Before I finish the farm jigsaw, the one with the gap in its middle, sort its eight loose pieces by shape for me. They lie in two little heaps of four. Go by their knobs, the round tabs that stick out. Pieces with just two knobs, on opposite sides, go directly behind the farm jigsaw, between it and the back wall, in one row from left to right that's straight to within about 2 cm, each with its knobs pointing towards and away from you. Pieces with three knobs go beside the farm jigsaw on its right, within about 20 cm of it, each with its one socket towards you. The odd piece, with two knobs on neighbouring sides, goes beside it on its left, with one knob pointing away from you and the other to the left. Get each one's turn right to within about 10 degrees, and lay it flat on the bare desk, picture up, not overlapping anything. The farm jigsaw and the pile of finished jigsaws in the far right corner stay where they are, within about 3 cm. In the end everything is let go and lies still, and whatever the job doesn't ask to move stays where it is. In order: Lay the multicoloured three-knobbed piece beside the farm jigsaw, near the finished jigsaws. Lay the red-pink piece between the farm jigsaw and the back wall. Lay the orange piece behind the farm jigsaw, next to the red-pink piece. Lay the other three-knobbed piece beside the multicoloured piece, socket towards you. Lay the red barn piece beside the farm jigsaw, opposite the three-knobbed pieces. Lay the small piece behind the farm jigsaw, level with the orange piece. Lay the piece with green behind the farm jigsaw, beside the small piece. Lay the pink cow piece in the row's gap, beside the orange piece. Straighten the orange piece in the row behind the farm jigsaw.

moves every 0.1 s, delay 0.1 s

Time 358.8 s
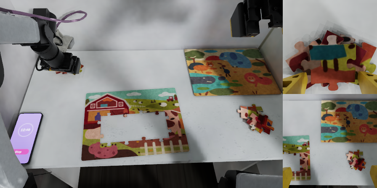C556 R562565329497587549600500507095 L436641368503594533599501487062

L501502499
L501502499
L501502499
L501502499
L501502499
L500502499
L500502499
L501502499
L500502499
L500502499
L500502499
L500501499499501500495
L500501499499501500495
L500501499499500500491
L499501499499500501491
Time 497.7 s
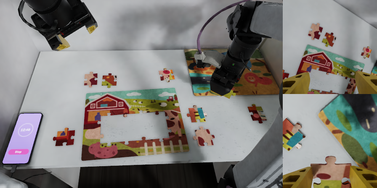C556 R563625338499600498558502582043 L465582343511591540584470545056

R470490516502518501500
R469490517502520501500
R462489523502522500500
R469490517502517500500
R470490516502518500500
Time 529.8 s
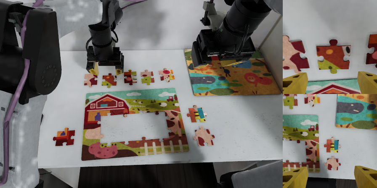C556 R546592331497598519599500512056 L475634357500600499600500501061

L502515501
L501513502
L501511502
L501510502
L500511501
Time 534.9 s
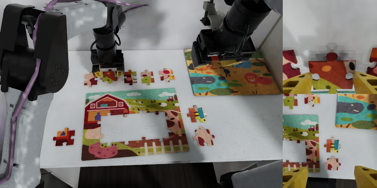C556 R546592331497598519599500512056 L477639359499600497600501507049

L503505505503500499500
L503503505503500499500
L504501506504500499500
L503500505504500499500
L503499505503500499500
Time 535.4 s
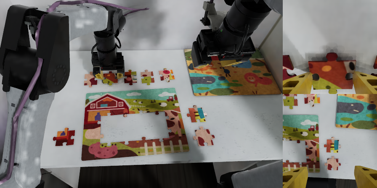C556 R546592331497598519599500512056 L477641359499600497600501507049

L503497506503500499500
L504496506504500499500
L504496506504500499500
L504496506504500499500
L504496506503500499500
L503496506503500499500
L503496505503500499500
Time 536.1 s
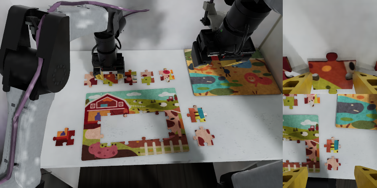C556 R546592331497598519599500512056 L477642359499600497600501507049

L503496505503500499500
L502496505
L502496504
L502496504
L502496504
L502496503
L502496504
L502496504
L502496503
L502496503
L502496503
L502496503
L502496503502500499514
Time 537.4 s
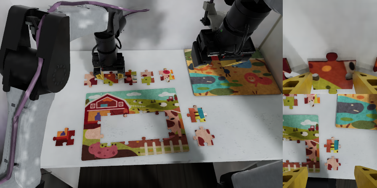C556 R546592331497598519599500512056 L477642360500600498600500507049

L502496503502500499513
L501496502502500500508
L501496502
L501496502
L501495502
L501481502
L501466502
L497444496503502500500
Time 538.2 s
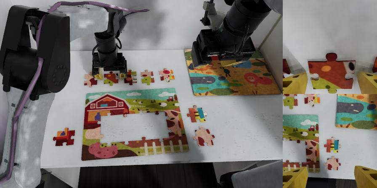C556 R546592331497598519599500512056 L477641360500600498600500507062

L493427491505503500500
L482419476507505500500
L485433481508505499500
L479438473508506500500
L472449466507507501500
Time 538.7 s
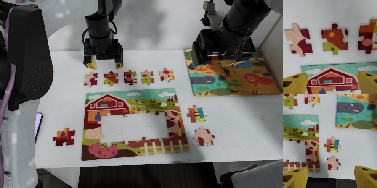C556 R546592331497598519599500512056 L475621355501600504600499504062

L464453455506508501500
L460447452508508501500
L462442455511509500500
L463444455511510500500
L464448452509510500500
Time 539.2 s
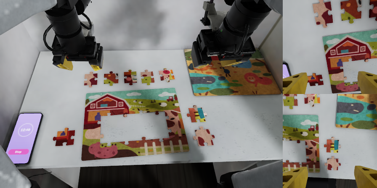C556 R546592331497598519599500512056 L462604337501599511600499497062

L467456454507510500500
L471462458506509500500
L483479471503508500500
L492493483501506500500
L499504492500505500500
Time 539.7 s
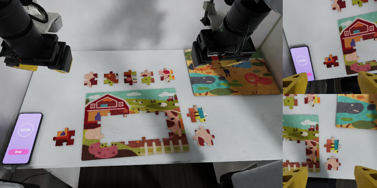C556 R546592331497598519599500512056 L450589322501598519599501490062

L500506497501504499500
L501504500503503499500
L501500503505502498500
L501496504505502498500
L501492504506502498500
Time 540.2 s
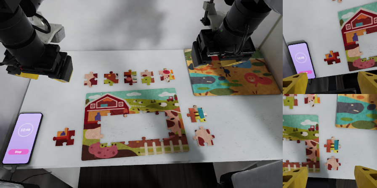C556 R546592331497598519599500512056 L450594321501599515599501488062

L501491503506501498500
L501491503506501498500
L501491502505501498500
L501491502505501498500
L501491502505501498500
L501491502505501498500
L501491502505501498500
L501491502505501498500
L500492502505501499500
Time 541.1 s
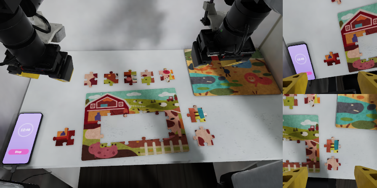C556 R546592331497598519599500512056 L450594321501599516599501488062

L500494502504501499500
L500497502
hold
hold
hold
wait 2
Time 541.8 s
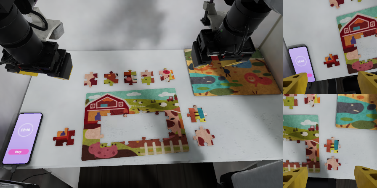C556 R546592331497598519599500512056 L450592321503598520599500487062

hold
hold
hold
hold
hold
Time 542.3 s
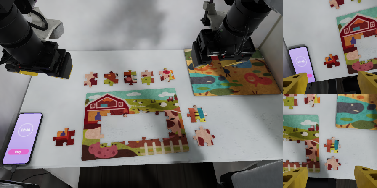C556 R546592331497598519599500512056 L450592322503598520599500487062

hold
hold
hold
hold
hold
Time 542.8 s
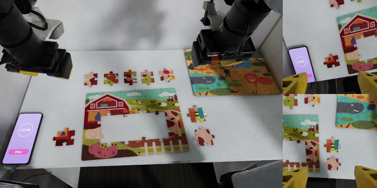C556 R546592331497598519599500512056 L450592322503598520599500487062

done
